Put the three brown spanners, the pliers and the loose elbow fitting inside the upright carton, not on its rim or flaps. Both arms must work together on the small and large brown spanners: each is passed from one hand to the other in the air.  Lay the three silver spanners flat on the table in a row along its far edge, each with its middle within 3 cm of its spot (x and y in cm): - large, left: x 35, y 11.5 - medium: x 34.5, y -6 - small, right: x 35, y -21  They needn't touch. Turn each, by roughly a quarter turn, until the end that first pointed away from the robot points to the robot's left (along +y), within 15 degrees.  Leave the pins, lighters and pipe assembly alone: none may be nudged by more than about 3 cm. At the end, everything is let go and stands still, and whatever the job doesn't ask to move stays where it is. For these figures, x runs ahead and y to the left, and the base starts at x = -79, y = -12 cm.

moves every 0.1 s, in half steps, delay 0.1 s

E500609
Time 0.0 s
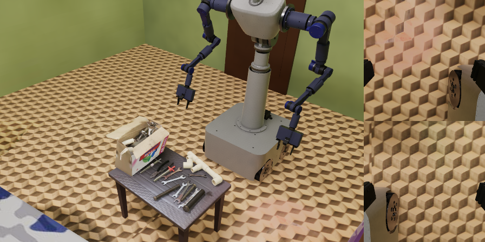C535 R499839795477594475424498565082e564733876 L663840656479594474422500563082e732733733 E500555

E500608
E500561
E500514
hold
hold
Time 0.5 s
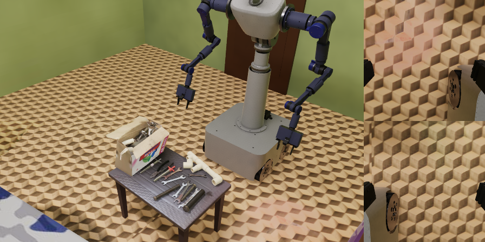C535 R499839795477594475424498565082e564733877 L663840656479594474422500563082e731733735 E500575

R506490495500498500500 L496488501500496500500
R511482488500494500500 L491476502500492500500
R527452467496486501500 L477440507500482500500
R542426448496480501500 L465408511500472500500
R550416442496476501500 L459394514498468501500
R552410437494474502500 L458388515500466500500
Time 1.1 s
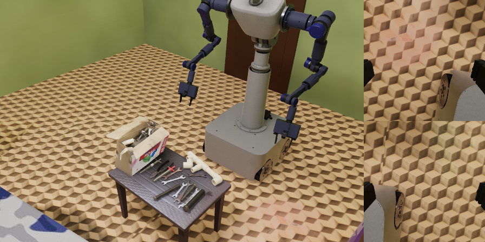C535 R507823784480593469415500553082e565732878 L656821657485594470411500546082e722732743 E500575

R553410436494474502500 L458386515500466500500
R553410436494474502500 L455386515498466501500
R553410436496474501500 L461404512500470500500
R551408436496474501500 L467420510500476500500
R549410437493474501500 L481452506500486500500
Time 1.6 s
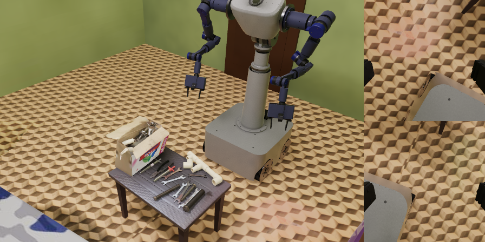C535 R521799767488591460405500530082e563733877 L647793661495594467402501517082e706731754 E500575

R550412439493476501500 L488480502500494500500
R538434452496482501500 L497494500
R525452465497488503500 Le517506489
R513476484498494501500 Le520506486
R503492495
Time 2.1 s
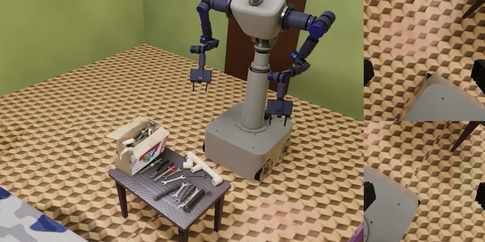C535 R531783756493589455401500515082e561736870 L646791661496594466401501515082e702731754 E500575

hold
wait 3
B505501496
B510502493
B515503491
B518504489
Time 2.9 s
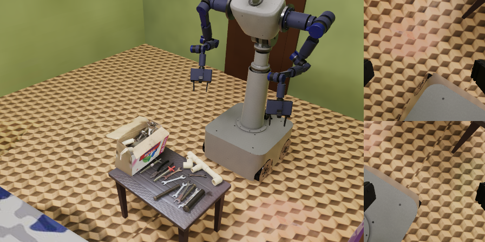C535 R530783755493589455401500516082e560736869 L644791660496594466401501516082e701731752 E500575

B519504488
B519505488
B518505488
B518505488
B518505488
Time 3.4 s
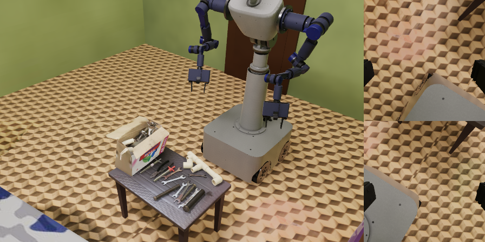C535 R525783753492589456402500519082e559736866 L637791655495594467402501518082e697731745 E500575

B518505488
B519505489
B519505488
B519505488
B519505488
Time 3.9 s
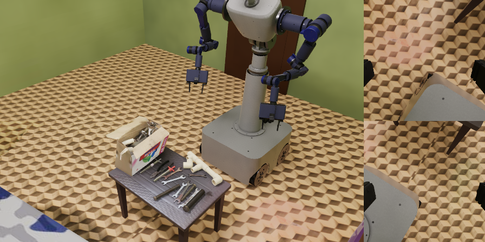C535 R521783751491589456402500521082e559736863 L630791649494594467402501521082e693731738 E500575

B518505488
B518505488
B518505488
B518505488
B519505488
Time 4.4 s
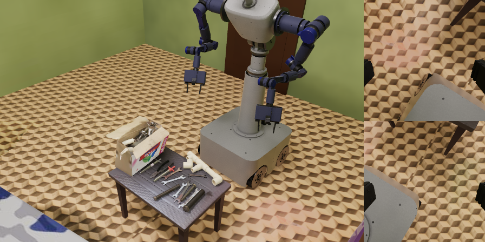C535 R517783748489589456403500524082e558736859 L623791644493594467403501524082e688731730 E500575

B519505489
B519505489
B519505489
B518505488
B518505488
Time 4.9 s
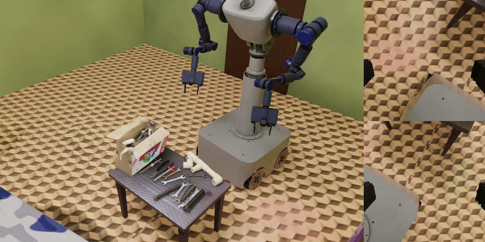C535 R513783746488589456404500527082e556736856 L616791639492594467404501527082e683731724 E500575

B518505488
B518505488
B519505488
B519505488
B519505488
